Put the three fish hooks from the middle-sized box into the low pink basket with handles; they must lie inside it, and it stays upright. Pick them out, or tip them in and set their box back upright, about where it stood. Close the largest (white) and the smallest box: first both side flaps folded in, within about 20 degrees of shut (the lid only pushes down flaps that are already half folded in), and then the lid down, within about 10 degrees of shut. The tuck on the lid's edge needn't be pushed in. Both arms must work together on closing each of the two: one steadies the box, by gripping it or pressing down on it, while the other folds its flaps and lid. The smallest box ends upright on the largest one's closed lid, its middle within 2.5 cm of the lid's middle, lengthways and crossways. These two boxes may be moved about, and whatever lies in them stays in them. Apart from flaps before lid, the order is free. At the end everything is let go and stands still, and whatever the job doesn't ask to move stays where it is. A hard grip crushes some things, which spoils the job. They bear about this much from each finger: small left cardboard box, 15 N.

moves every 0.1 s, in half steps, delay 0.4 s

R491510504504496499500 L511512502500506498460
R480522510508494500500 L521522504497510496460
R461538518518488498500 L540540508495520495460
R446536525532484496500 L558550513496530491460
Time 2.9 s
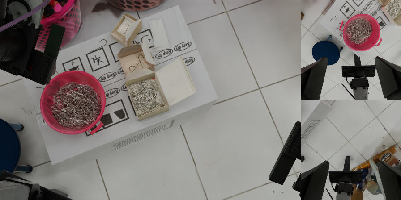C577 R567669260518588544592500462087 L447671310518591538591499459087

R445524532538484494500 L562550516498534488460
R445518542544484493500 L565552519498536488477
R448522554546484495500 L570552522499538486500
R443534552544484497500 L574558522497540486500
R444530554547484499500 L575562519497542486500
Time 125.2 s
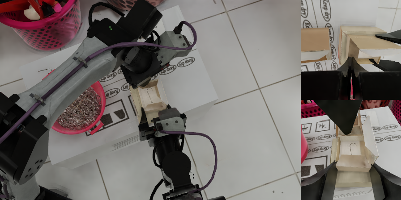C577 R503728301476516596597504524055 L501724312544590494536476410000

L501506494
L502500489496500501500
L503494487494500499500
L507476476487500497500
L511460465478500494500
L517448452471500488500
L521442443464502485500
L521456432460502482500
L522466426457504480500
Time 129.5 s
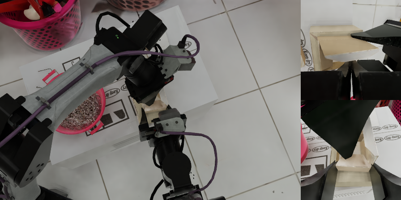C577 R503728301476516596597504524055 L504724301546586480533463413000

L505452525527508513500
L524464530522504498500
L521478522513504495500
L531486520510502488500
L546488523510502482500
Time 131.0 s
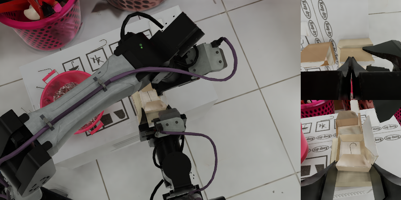C577 R503728301476516596597504524055 L515713309540591509525499403000

L514508499
L514502499
L514498499
L512500500
L512500498
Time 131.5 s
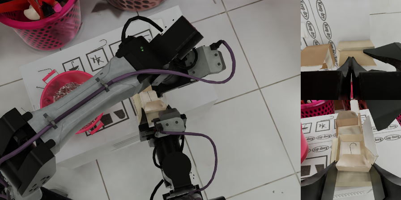C577 R503728301476516596597504524055 L515716309540591509525499403000

L510500498
L507500496
L505500497
L504500499
hold
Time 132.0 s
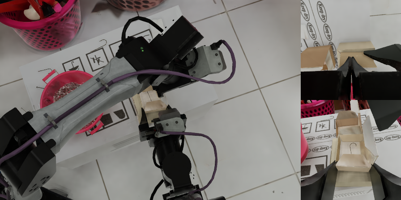C577 R503728301476516596597504524055 L515716310541591509525499403000

hold
hold
hold
L496502501499498504500
L489502498499498506500
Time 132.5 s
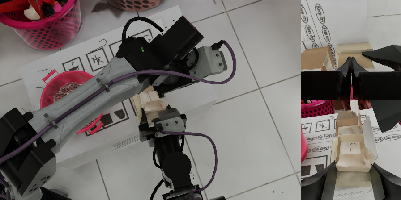C577 R503728301476516596597504524055 L516716309543590508524497403000

L476504495498498511500
L463504491497498517500
L451510488495498524500
L440516486495496527500
L436526489496496529500
L436534489498498529500
L439544490497498525500
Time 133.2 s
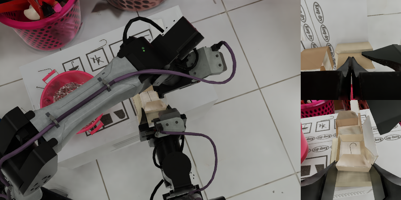C577 R503728301476516596597504524055 L515717308541591507524496403000

L441548492497500523500
L452538496500500518500
L466526503503500514500
L471518508504500511500
L476510511506500509500
